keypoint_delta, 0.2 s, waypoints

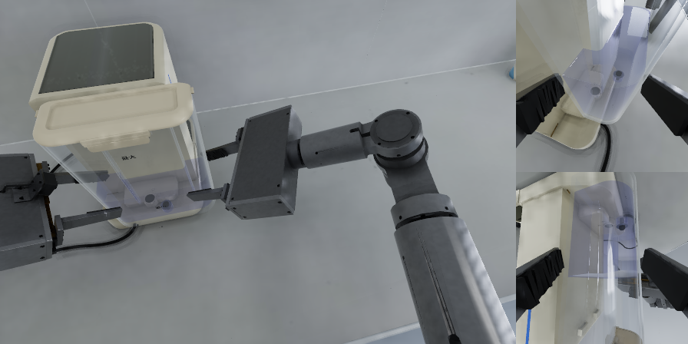R -93 401 264, -86 50 13, -15 0 -99, 76. L -251 405 228, 73 51 45, 52 0 -85, 74. Camera 545, 0 83 56, 100 0 0

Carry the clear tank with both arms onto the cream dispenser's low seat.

R492500500499501495500500505 L492500500498500506502500498
